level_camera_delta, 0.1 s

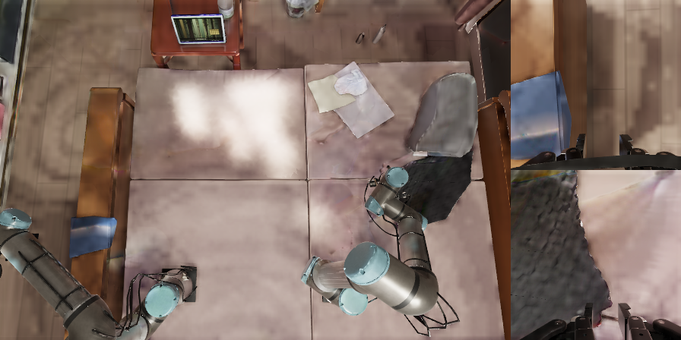R 610 1336 159, 25 97 4, -96 26 -13, 31. L -812 1091 -67, 9 100 0, -100 9 2, 40. Camera 1387, 1 99 16, 100 -1 0

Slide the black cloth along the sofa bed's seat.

R501504499500500500499 L500500500500500500501
